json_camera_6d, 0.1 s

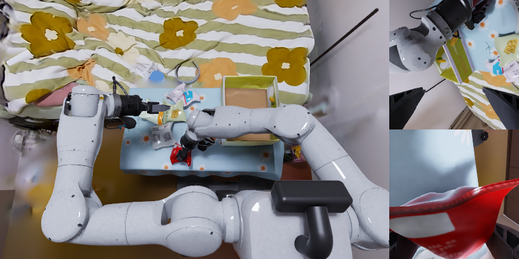R -66 100 1016, -37 51 78, -29 73 -61, 69. L -121 -87 809, 79 -5 61, -61 -20 77, 78. Camera 1061, 0 -24 -97
{"right": {"position": [-0.066, 0.100, 1.016], "rotation": [0.883, 0.455, 0.119, -0.294, 0.732, -0.615], "gripper": 0.069}, "left": {"position": [-0.121, -0.087, 0.809], "rotation": [-0.083, 0.979, 0.187, -0.607, -0.199, 0.769], "gripper": 0.078}}

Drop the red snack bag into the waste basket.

{"right": {"position": [-0.041, 0.090, 0.979], "rotation": [0.883, 0.454, 0.119, -0.294, 0.732, -0.614], "gripper": 0.064}, "left": {"position": [-0.121, -0.088, 0.809], "rotation": [-0.083, 0.979, 0.187, -0.607, -0.199, 0.769], "gripper": 0.079}}
